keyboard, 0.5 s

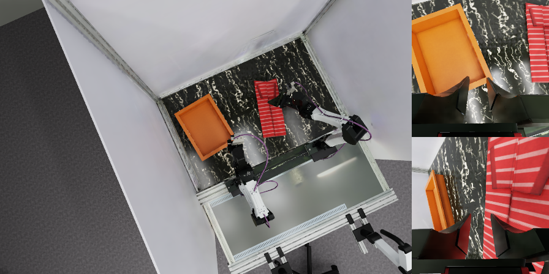R 423 1261 322, -67 56 49, 69 71 15, 39. L 146 1127 62, -13 54 83, 99 0 15, 33. Camera 1354, -1 100 7, 100 1 0

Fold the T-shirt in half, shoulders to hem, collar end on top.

R> d18 r11 w52 i14 q18 l18 x9
